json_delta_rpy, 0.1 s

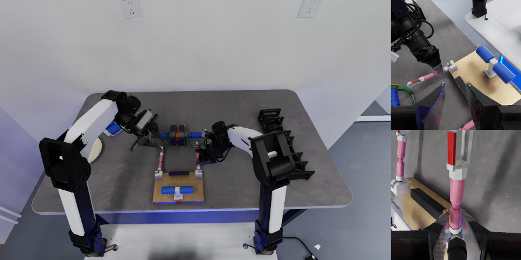R 317 -75 57, -12 64 -76, 21 -73 -65, 13. L 307 73 221, -28 -74 -61, -87 47 -18, 27. Camera -126 -53 815, 64 -1 -76, -1 -100 0

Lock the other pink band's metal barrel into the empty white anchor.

{"right": {"position": {"x": 0.6, "y": 0.2, "z": -2.8}, "rotation": {"roll": -0.1, "pitch": 4.0, "yaw": 0.1}, "grip": 0.00}, "left": {"grip": 0.31}}
